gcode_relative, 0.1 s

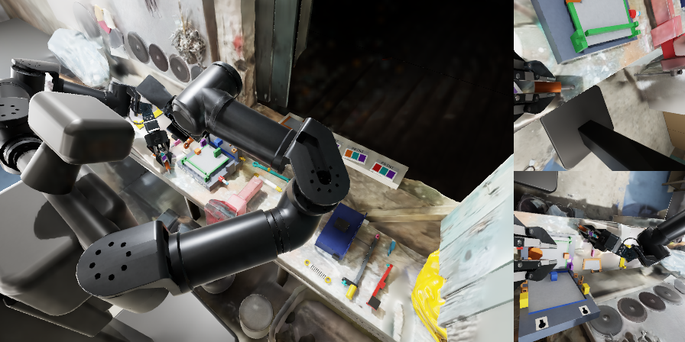R 324 76 297, 28 63 -72, 94 -2 34, 16. L 321 266 20, -26 -59 -77, -91 41 -1, 16. Camera 12 -461 824, 48 41 -77, 65 -76 0

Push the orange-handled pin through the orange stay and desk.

T1 G91 G1 X0.0 Y0.0 Z0.0 A0.0 B0.0 C0.0 S0.0
T2 G91 G1 X-0.3 Y0.3 Z6.8 A0.4 B0.3 C-0.1 S0.0
